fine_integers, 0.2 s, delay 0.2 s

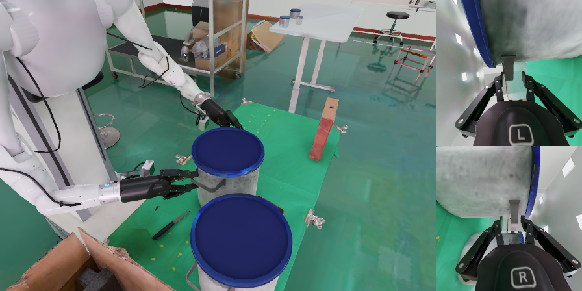R 431 31 204, 66 75 -7, 5 5 100, 49. L 444 330 198, 94 -31 -18, -17 6 -98, 49. Camera 817 -427 841, -42 65 -64, 84 54 0
43123,3147,20386,7093,18696,17451,4858,44383,33031,19811,-11515,15898,-13258,4937

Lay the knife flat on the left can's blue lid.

40356,-464,20259,8089,19028,17490,4432,40767,34593,21291,-11609,15759,-13257,5042
